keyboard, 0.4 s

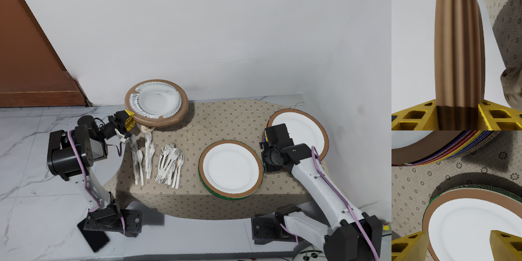R 283 828 383, -1 91 42, 15 41 -90, 54. L -242 826 553, 75 8 65, -4 100 -7, 29. Camera 965, 2 86 51, 100 -2 0

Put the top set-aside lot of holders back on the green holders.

R> d45 r6 s2 i2 e7 j2 L> x29
